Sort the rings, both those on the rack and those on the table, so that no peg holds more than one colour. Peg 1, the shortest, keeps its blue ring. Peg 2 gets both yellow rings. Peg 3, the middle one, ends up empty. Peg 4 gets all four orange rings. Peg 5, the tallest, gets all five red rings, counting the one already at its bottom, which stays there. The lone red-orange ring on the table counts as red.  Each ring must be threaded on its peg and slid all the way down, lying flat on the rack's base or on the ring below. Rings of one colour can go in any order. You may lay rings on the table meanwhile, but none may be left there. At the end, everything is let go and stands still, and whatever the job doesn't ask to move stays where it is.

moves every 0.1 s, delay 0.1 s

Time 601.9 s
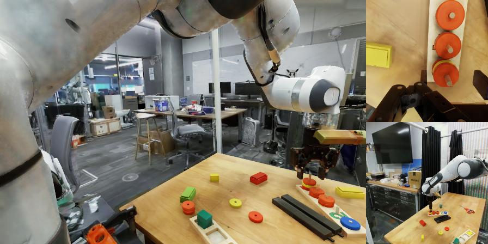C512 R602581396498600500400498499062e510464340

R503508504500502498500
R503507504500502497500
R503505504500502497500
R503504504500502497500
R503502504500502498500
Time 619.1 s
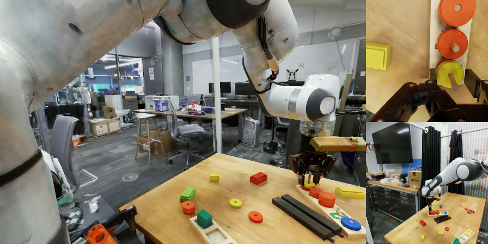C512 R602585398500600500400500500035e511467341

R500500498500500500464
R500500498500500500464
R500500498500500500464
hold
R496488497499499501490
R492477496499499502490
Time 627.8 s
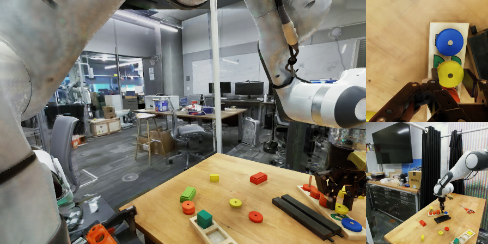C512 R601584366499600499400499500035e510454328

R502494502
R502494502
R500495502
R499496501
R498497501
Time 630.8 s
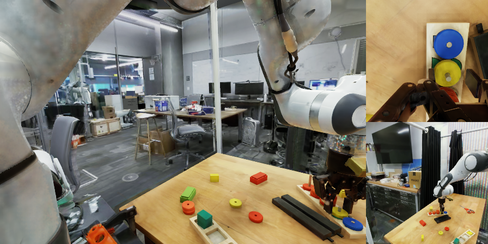C512 R602587367500600500400500500043e511455329

R498470509
R500472523500500501518
R502478534500500500518
R504487540499501500516
R505495539499501500507
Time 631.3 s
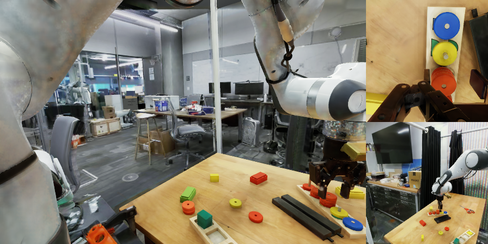C512 R601579375500600501400500497062e509454330

R506500534
R508504523498502501500
R509508517498503501500
R510510513498503500500
R510510511498503500500
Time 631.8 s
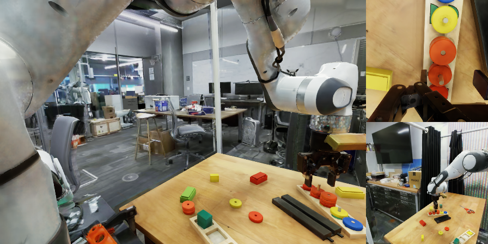C512 R600580384500600501400500497062e509456334

R508510509498503500500
R508510506498503500500
R507510504498503500500
R507508502
R507507502
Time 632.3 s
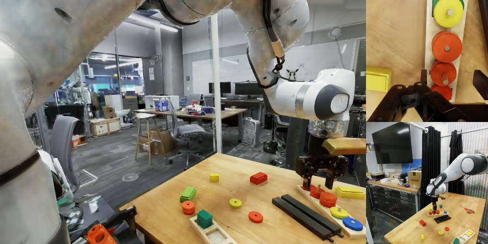C512 R601583386499600501400499497062e510459335

R507507502
R507505502
R508504502
R508502502
R508501502
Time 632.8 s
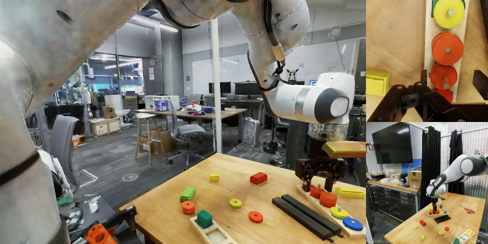C512 R601585386499600501400499497062e511461335

R508501502
R507501502
R506501501
R504501500
R502501499
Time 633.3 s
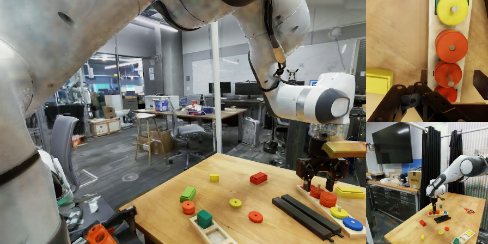C512 R602585387500600501400500499062e511462336

R501500498
R500499497
R500499497
R500499498
hold
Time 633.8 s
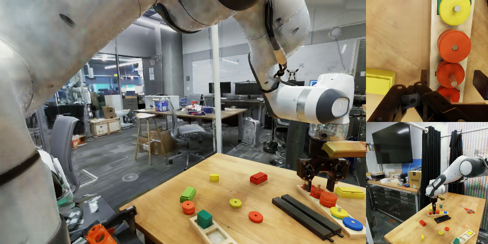C512 R603585387500600500400500499062e512463336

hold
hold
R499499499500499500460
R499499499500499500460
R499499499500500500460
R499500499500500500460
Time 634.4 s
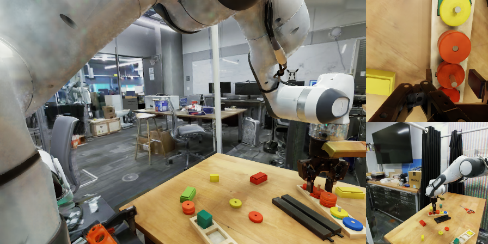C512 R603585387500600499400500499041e512463336

R499500499500500500460
R499500499500500500465
R499500499500500500465
R499500499500500500465
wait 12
R496489498500500501490
R493478497
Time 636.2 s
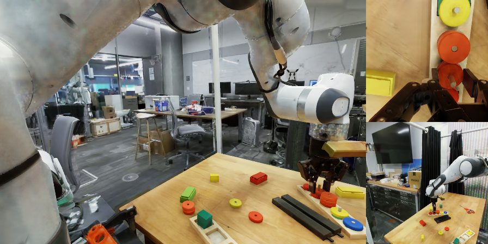C512 R603585386500600499400500499035e511461336

R494468498
R495461499
R496466495
R497473489
R498485475
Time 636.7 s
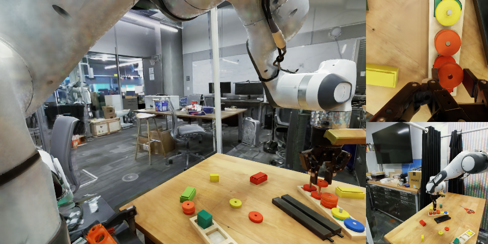C512 R602575385500600499400500500035e509456334

R498492465
R499496470
R499498472
R500499478503498499490
R500499481503498498490
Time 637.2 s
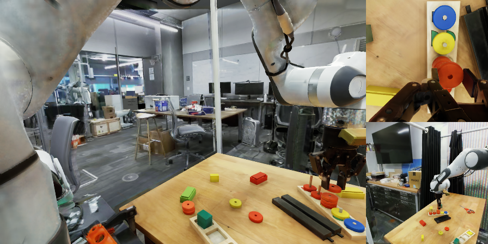C512 R602574372498600497400498501035e508452330

R501498488503498498490
R501500491503498499490
R502501495503498499490
R502503496503498499490
R503502499503498499490
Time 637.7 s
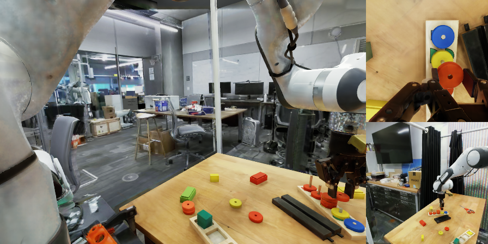C512 R601576366499600497400499500035e508451328

R504503501503498499490
R505503504503498498490
R505504505503499498490
R506505506503499498490
R506505506503499499490
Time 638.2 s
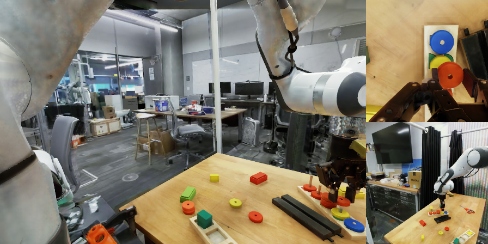C512 R601578365499600497400499500035e508451327

R507504506503499499490
R508503506503499499490
R508502507503499499490
R508502507503499499490
R508502507503499499490
R508502507503499499490
R508502506503499499490
R507502506
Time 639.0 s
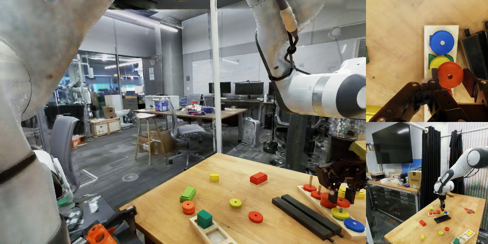C512 R601578365500600498400500499035e508451327

R505502506
R504501505
R503500504
R501500502
hold
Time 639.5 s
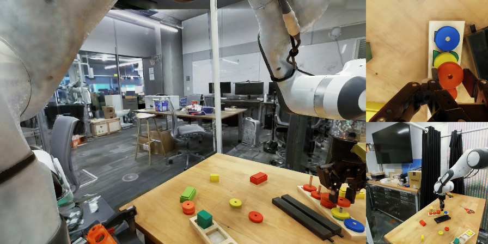C512 R603579366500600500400500499035e509452327

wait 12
R499502497
R499504496
R499505496
R499507496
R499509498
R499508499
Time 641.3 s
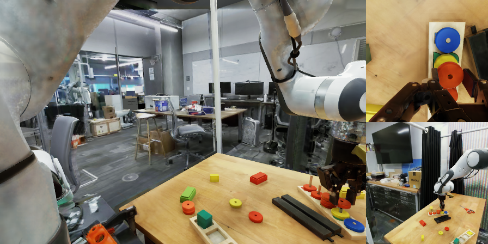C512 R602580365499600500400499499035e510453327

R500506499
R501503500
R502502500
R502501500
R502501500
R502501500
R502501500
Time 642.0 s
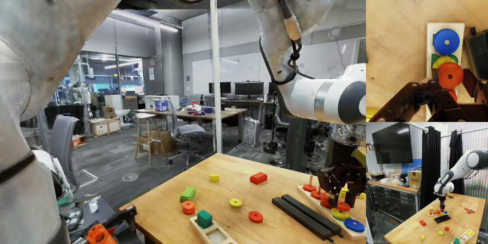C512 R602581365499600500400499499035e510453327

hold
hold
hold
hold
hold
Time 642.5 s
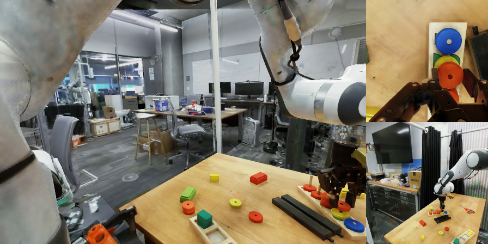C512 R602582366500600500400500499035e510453327

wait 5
R500502499
R500504500
R500504500
R500503500
R500503500
R501502500
hold
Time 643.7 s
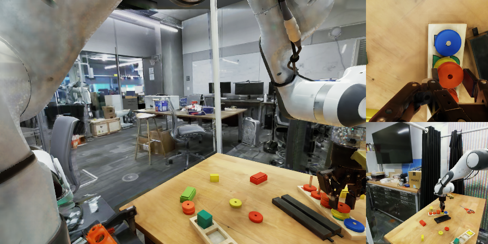C512 R602583365500600500400500499035e510454327

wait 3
R501504501
R502506502
R502505502
R502505503
R502505503
R501503503500500499526
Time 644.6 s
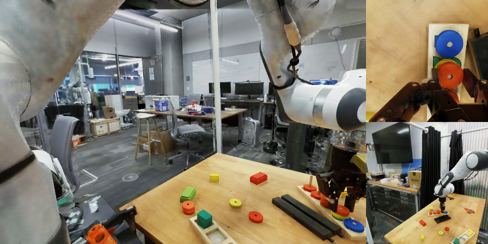C512 R602585365499600500400499499035e511454327

R501501503500500500526
R501499503500500500526
R500499503499500500520
R500499503499500500512
R500499503
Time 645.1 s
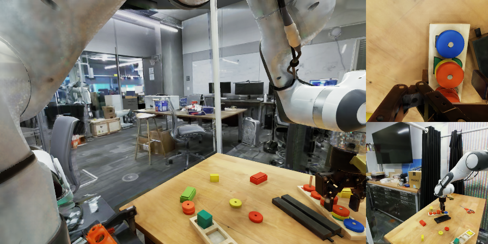C512 R602585365500600500400500499062e511455327

R500499503
R500499503
R500499502
hold
hold
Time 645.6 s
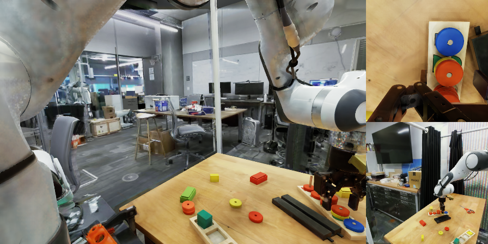C512 R601585366500600500400500498062e511455327

R502499499
R502499498
hold
hold
hold
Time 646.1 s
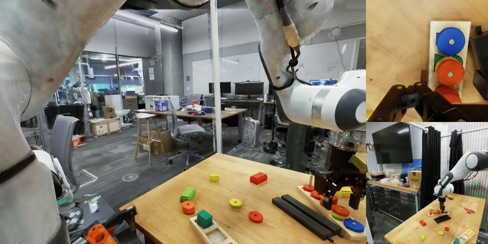C512 R602585366500600500400500499062e511455327

hold
R498492501
R496483502500500501500
R497479512
R498477520
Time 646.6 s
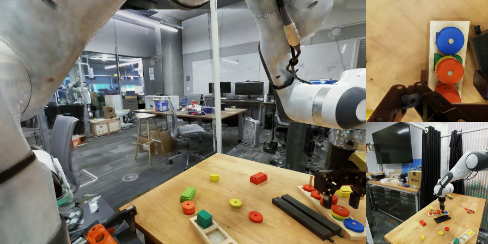C512 R602583367499600499400499499062e510455328

R499481533
R499488541
R499494537
R501502534
R504509529
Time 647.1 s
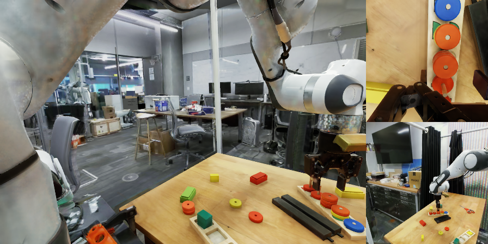C512 R601578380500600499400500499062e509455332

R505510521
R505514514
R504516508
R503515505
R502513504
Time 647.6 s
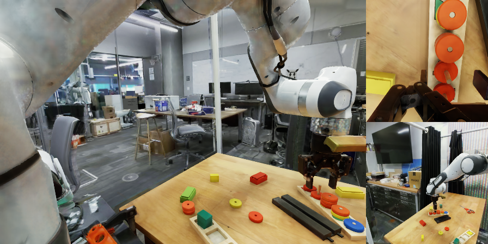C512 R602582384499600498400499499062e510460335

R502511504
R502510504
R502508504
R502508504
R503509504
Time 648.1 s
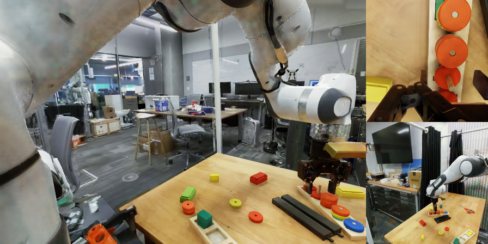C512 R602586384498600498400498499062e512462336

R503507504502500498500
R503505505502500498500
R503502505502500498500
R503501505503500498500
R503500504503500498500
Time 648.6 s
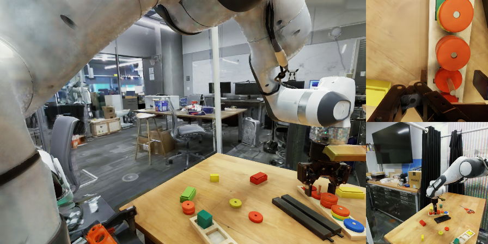C512 R602587384498600497400498499062e512463336

R503501504502500498500
R501501503
R499501502
hold
R499501499
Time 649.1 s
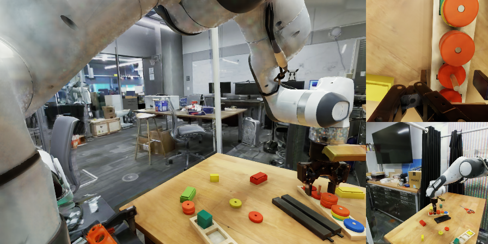C512 R603588386500600499400500499062e512463336

R499500498
R498500497
R498500498
R498499499
R498499500
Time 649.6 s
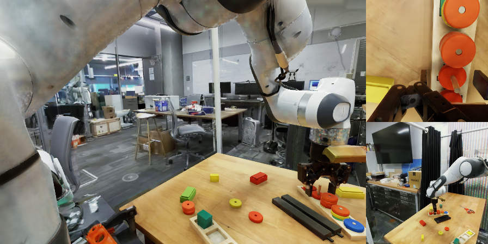C512 R603588385500600499400500499062e512463336

R499498500
R499498500
R499498499
R499498499
R499498499
R499498499
R499498499
R499498499
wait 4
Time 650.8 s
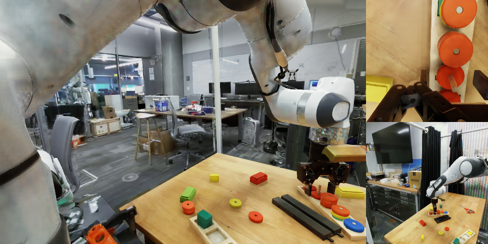C512 R602588385500600499400500499062e512463336

R500501500500500500460
R500500500500500500460
R500500500500500500460
R500500500500500500460
R500500500500500500460
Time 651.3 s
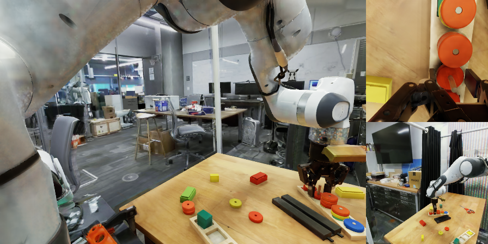C512 R602588385500600499400500499035e512463336

R500500500500500500464
R500500500500500500465
R500500500500500500465
R497489499
R494478497500500502490
R494463497
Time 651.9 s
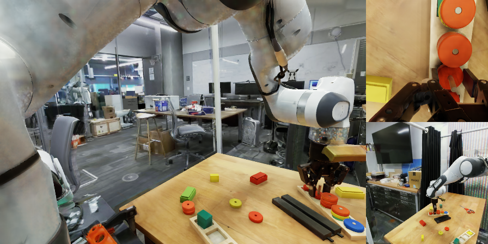C512 R602586385500600499400500499035e511461335

R494452497
R495452502
R495457506
R496473515500500502490
R496486521
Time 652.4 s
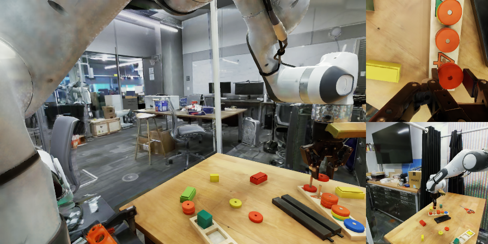C512 R603570386501600500400501499035e508455334

R497496520
R500503520
R503506519500500501490
R505508517
R506509516
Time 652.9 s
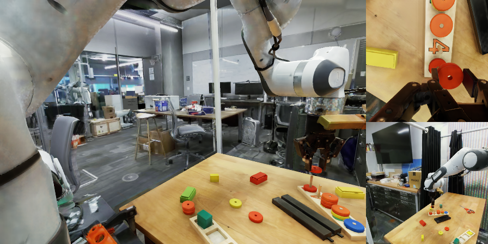C512 R600568391501600500400501499035e507454335

R507511514
R507513512
R507512511
R507512509
R508512509
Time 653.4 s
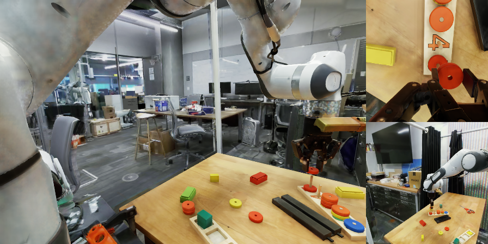C512 R600571393500600500400500499035e507456336

R508510508
R508508508
R508506508
R507505508
R507505508
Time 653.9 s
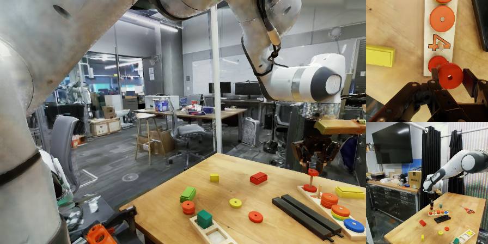C512 R600572393500600500400500499035e508457337

R506504507
R505502506
R504499503
R502497501
R500497500
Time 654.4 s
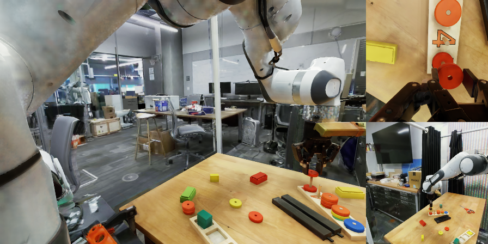C512 R602574396500600500400500499035e509460338

R499498499
R498499499
R498500499
R498500499
hold
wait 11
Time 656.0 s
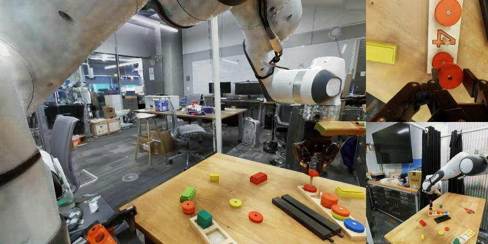C512 R602574395499600500400499499035e509460338

R501500499
R502502499
R502502499
R502502499
R502501499
R502501499
R502501499
R502501499
R502501499
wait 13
R500500501
hold
hold
hold
hold
hold
hold
hold
hold
hold
hold
hold
R501503500
R501505501
R501505501
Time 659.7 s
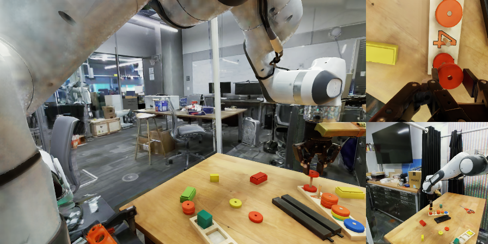C512 R602575395500600500400500499035e510460338

R501503501
hold
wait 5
R502506501
R502512501
R501517501
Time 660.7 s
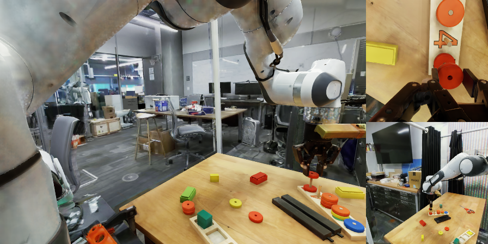C512 R602576395500600500400500499035e510462338

R502519502
R502516502
R502513502
R502510501
R502509501
